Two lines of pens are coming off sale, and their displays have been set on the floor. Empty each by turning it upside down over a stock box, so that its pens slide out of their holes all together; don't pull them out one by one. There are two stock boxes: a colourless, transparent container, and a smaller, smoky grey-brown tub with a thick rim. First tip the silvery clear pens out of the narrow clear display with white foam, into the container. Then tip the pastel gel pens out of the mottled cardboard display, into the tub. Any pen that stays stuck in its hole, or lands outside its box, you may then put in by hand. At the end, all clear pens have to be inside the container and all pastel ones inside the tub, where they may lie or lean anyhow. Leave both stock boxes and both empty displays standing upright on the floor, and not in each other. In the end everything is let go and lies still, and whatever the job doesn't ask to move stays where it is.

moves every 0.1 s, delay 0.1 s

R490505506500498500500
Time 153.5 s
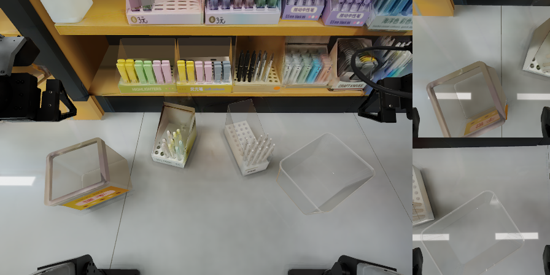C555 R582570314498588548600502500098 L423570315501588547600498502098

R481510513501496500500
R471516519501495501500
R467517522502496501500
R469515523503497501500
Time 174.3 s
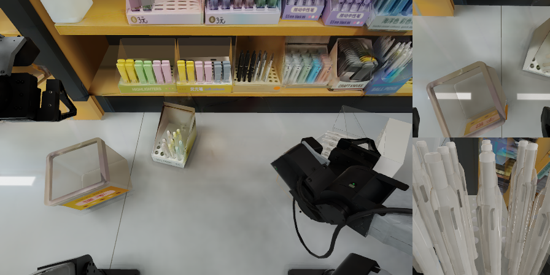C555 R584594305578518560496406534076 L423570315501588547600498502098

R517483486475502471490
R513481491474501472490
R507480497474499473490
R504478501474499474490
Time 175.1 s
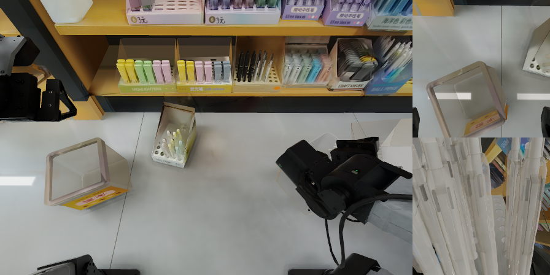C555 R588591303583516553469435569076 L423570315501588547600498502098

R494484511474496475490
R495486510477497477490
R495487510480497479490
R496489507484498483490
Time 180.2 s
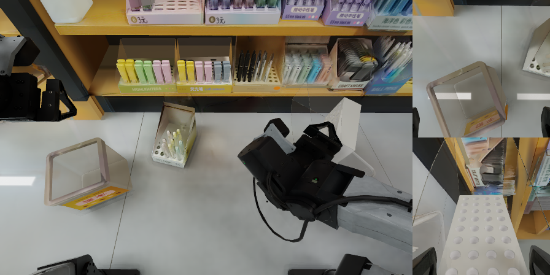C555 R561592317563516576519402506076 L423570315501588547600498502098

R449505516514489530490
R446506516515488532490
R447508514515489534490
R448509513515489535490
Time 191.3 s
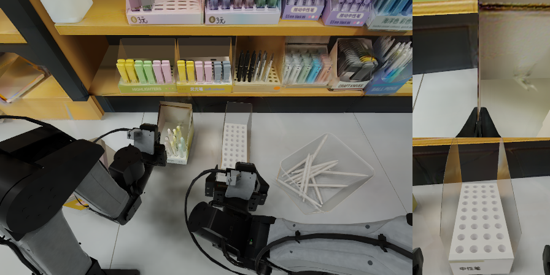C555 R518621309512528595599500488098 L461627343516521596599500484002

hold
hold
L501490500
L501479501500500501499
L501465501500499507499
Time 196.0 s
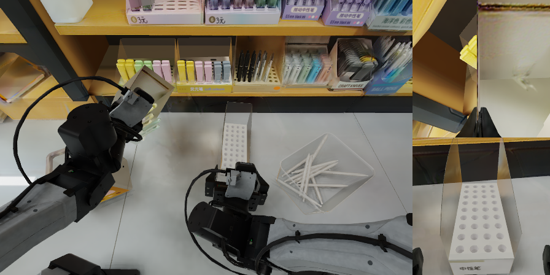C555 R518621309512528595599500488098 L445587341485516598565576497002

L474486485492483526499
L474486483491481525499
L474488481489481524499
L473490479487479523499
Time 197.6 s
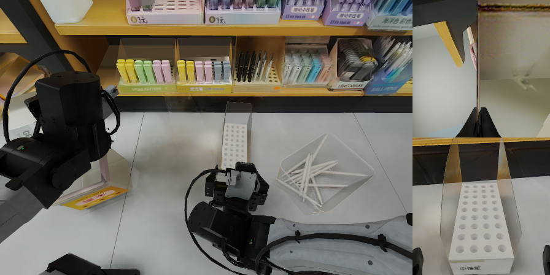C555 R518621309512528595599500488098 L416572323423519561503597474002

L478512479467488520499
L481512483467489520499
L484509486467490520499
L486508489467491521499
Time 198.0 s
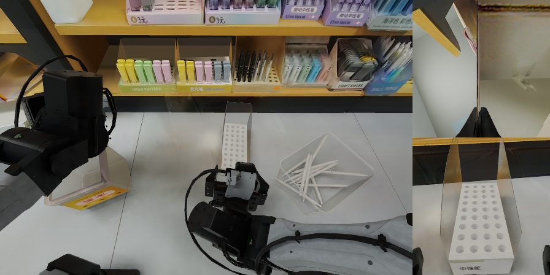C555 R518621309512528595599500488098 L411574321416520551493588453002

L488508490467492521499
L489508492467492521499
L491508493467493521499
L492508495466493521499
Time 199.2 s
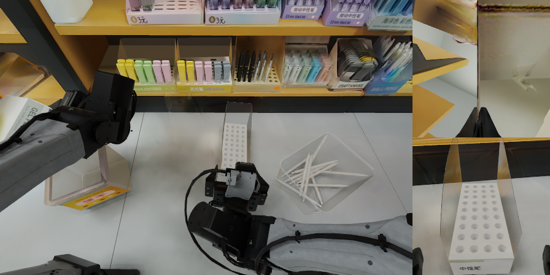C555 R518621309512528595599500488098 L411583327408514536470533410002

L498504492480497513499
L498507492478497514499
L499509493478497513499
L499510494479498512499
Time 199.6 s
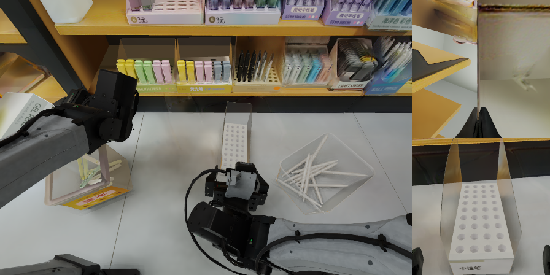C555 R518621309512528595599500488098 L411583328407512535469523408002

L499508493482498511499
L498505491485498510499
L498505490487497509499
L498506489488497509499
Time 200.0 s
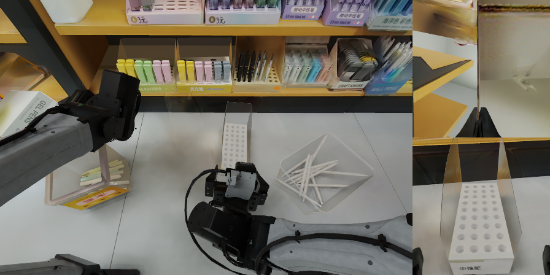C555 R518621309512528595599500488098 L411584329407512534468517407002

L498506488488497509499
L498505489488498508499
L498505490489498507499
L497506491490498506499
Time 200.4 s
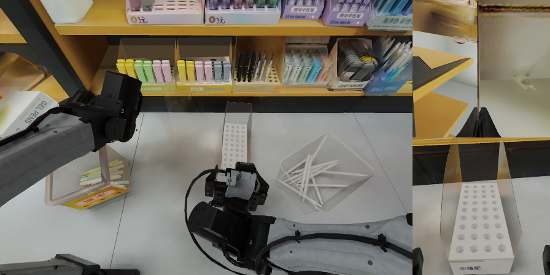C555 R518621309512528595599500488098 L411584328406510533468513406002

L498506493492499504499
L499505495494500502499
L499502497
L500501499
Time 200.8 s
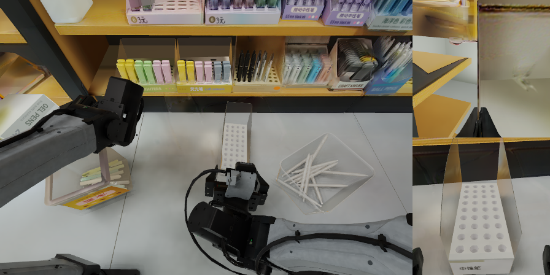C555 R518621309512528595599500488098 L410585326405508531469505405002

hold
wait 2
L499495498506500498499
L498492496511500496499
L496487492518499493499
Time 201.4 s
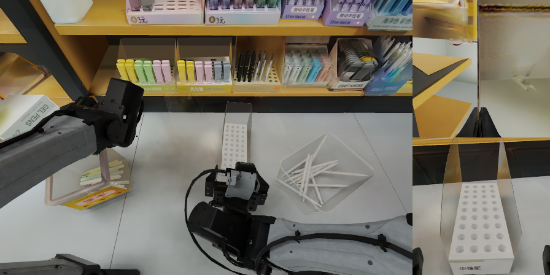C555 R518621309512528595599500488098 L410586326405508531469504405002

L494483490524499490499
L494483489528499487499
L494485489529500486499
L495489490529501485499
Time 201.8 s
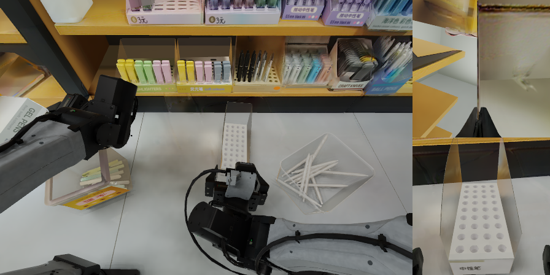C555 R518621309512528595599500488098 L409580323406508532471525408002

L495492491528501484499
L496494493529502483499
L496495494528502483499
L498496495528503482499
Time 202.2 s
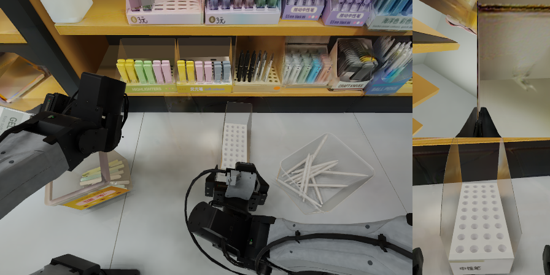C555 R518621309512528595599500488098 L408576319407511535475550417002

L499496497529503481499
L502498500529504481499
L504500502528505481499
L508501506528506481499
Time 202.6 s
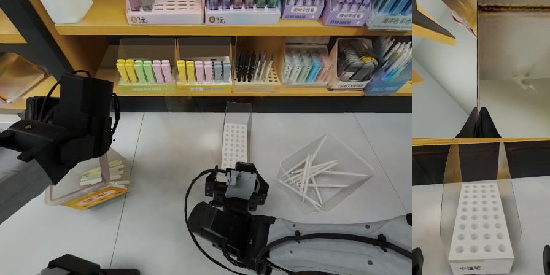C555 R518621309512528595599500488098 L408574316409515540482571432002

L511500510529508480499
L516500515530509480499
L520499519530511480499
L524498523530513480499
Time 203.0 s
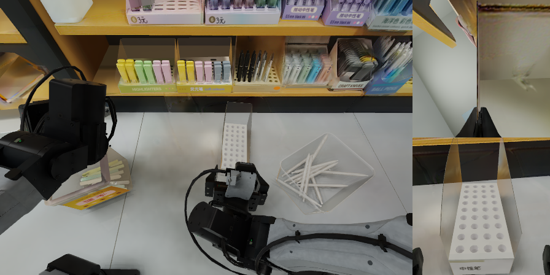C555 R518621309512528595599500488098 L410575316414518547490585449002

L526497526530514480499
L530496528530515479499
L532495530530516479499
L533495531530517478499
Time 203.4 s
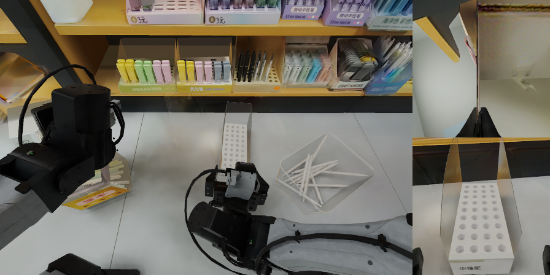C555 R518621309512528595599500488098 L417577321422519560498595468002

L534496531529518478499
L533495532527520477499
L534495532526521476499
L533497532524522475499
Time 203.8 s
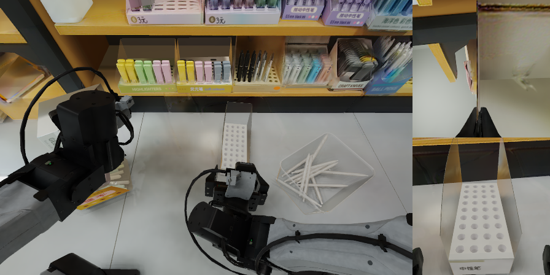C555 R518621309512528595599500488098 L425580327434518573510598485002

L533499531523523474499
L532501530521523473499
L532501529520523472499
L530501527518522471499
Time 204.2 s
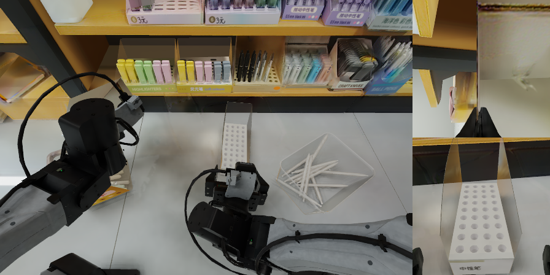C555 R518621309512528595599500488098 L432585333452519585527596493002

L530501525517522470499
L531501523515520468499
L531501521514519467499
L533502519513517465499
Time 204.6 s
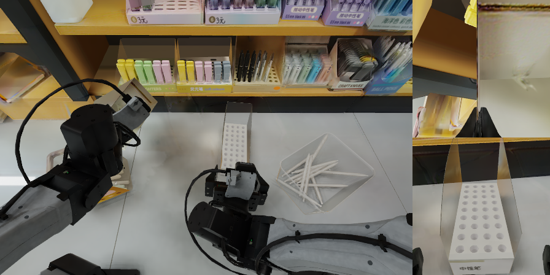C555 R518621309512528595599500488098 L438591338469523592548588494002

L533504517511515465499
L534505515510512464499
L535505514509510463499
L537506511509509463499
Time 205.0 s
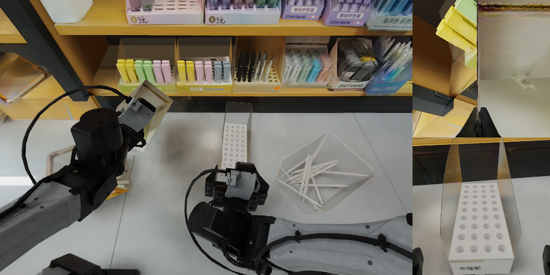C555 R518621309512528595599500488098 L444599340484529594569572490002

L539508510509508463499
L539510508509508462499
L537510508509507462499
L531509509510506462499
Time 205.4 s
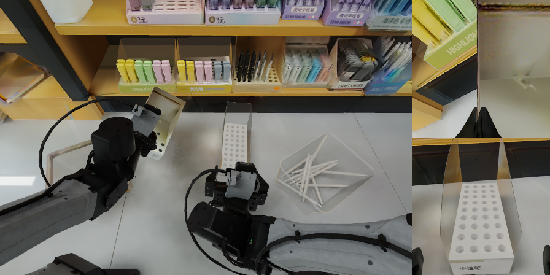C555 R518621309512528595599500488098 L452609341494533594586550487002

L528508511511506461499
L523507512513506462499
L519504511514506465499
L517500509513507470499
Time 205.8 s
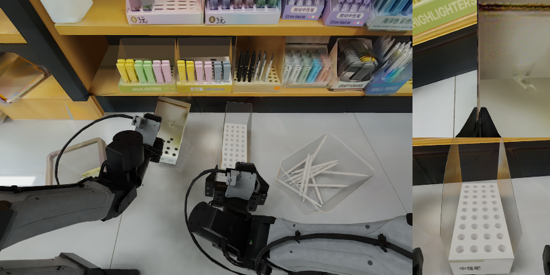C555 R518621309512528595599500488098 L457620342503533594596524489002

L513499507510507477499
L512498505509507483499
L511497504508507487499
L510498503507507490499
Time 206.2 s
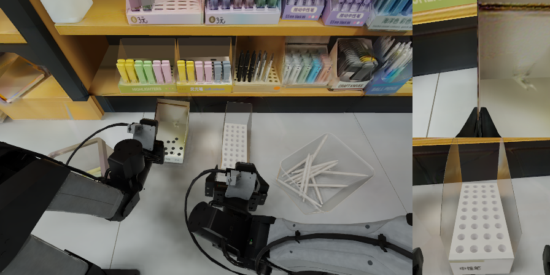C555 R518621309512528595599500488098 L458625343508527596599508489002

L509497502506506492499
L509498502505506493499
L508500501504506494499
L508502501504506495499
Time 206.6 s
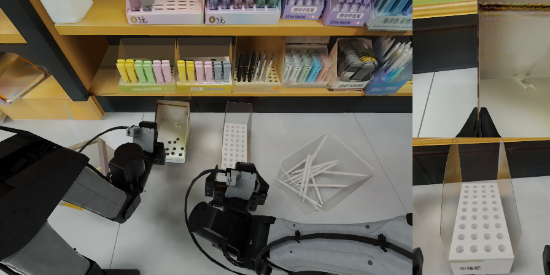C555 R518621309512528595599500488098 L459626343510524596599503489002

L507503501503506496499
L507502501503506497499
L507501500502506497499
L507500500501505498499
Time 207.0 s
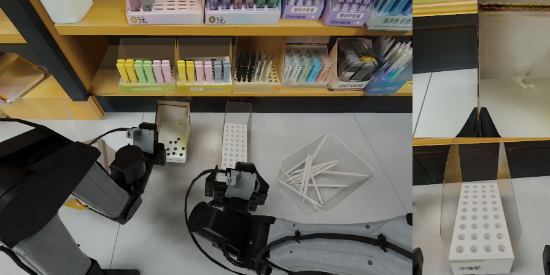C555 R518621309512528595599500488098 L459627343511522597599501488002

L506500500501505498499
L506500500501505498499
L506500500501505498499
L506500499501505498499
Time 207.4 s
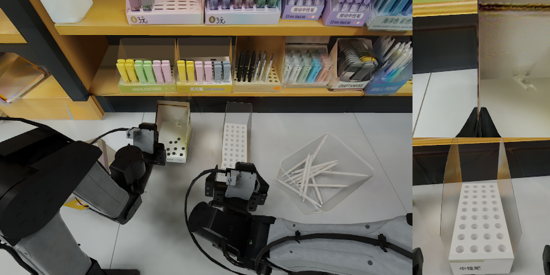C555 R518621309512528595599500488098 L459627343512522597599501488002

L505500499500504499499
L504500499500503499499
L502499500
hold
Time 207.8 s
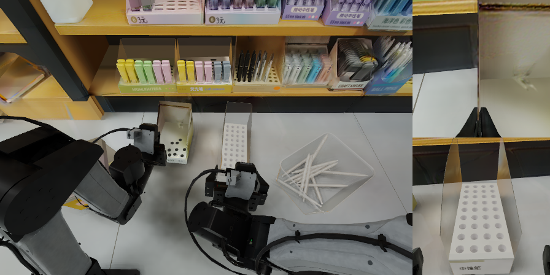C555 R518621309512528595599500488098 L461627343516521596599500484002

hold
L500499500500500500525
L500499500500499500525
L499499500500499500518
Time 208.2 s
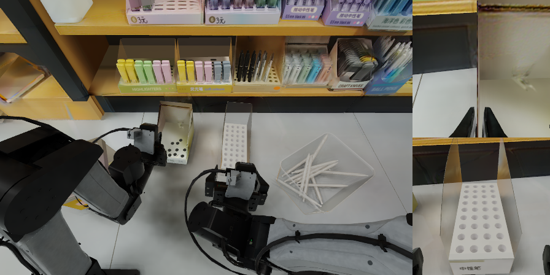C555 R518621309512528595599500488098 L461627343517521596599499483017

hold
hold
hold
L499492496
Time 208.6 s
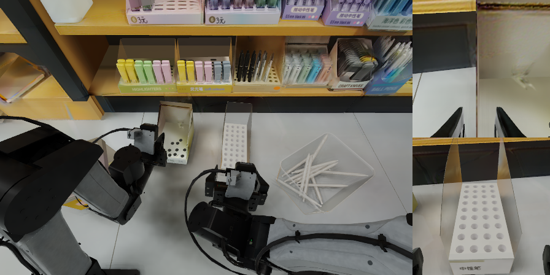C555 R518621309512528595599500488098 L461628343517522596599499483026

L498485492499499500500
L497475486498499500500
L496469484498499500500
L496474481495499501500
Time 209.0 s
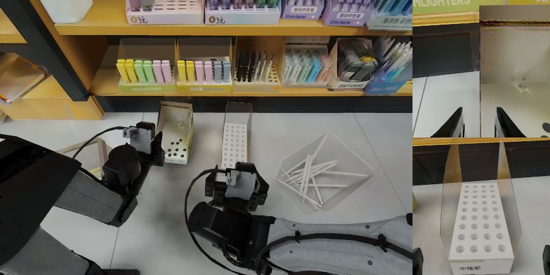C555 R518621309512528595599500488098 L460621341517520596599499483026

L497484479491499502500
L497496482489499503500
L497504485489499503500
L497511491490499503500
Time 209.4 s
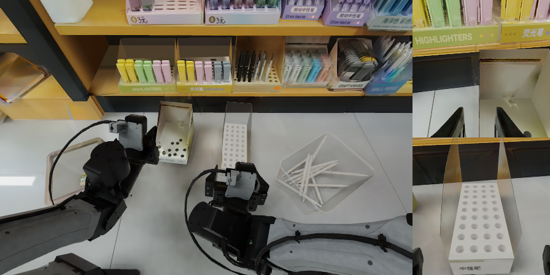C555 R518621309512528595599500488098 L459610335517520596599498483026

L498510496493499502500
L500505499496499501500
hold
L501496502
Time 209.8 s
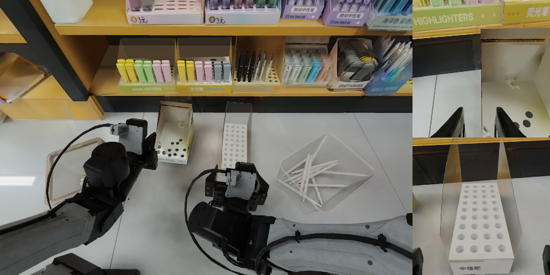C555 R518621309512528595599500488098 L459614333516529594599500483026

L501494502
L501492503
L501492503
L501493503
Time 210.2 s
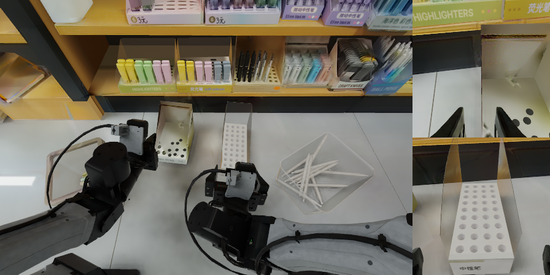C555 R518621309512528595599500488098 L459614333515529594599500484026

L500496501
hold
hold
hold
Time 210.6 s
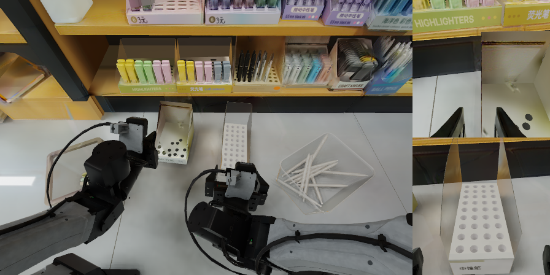C555 R518621309512528595599500488098 L459612334515528595599499484026

hold
hold
hold
hold
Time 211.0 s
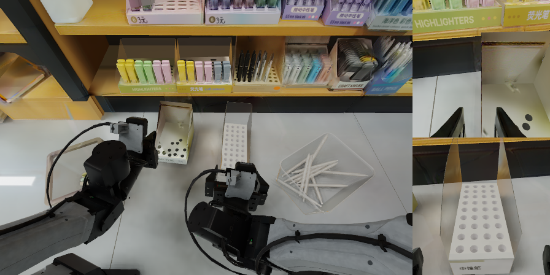C555 R518621309512528595599500488098 L459612334515528595599499484026

hold
hold
hold
hold
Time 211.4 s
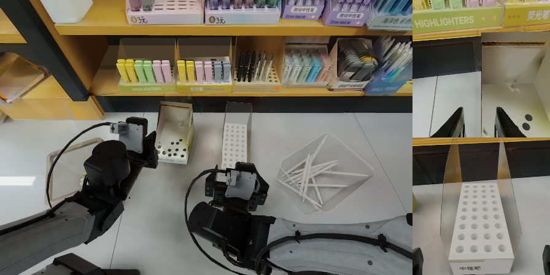C555 R518621309512528595599500488098 L459612334515528595599499484026

hold
hold
hold
hold
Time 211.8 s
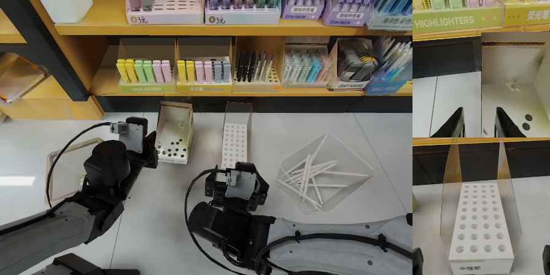C555 R518621309512528595599500488098 L459612334515528595599499484026

done
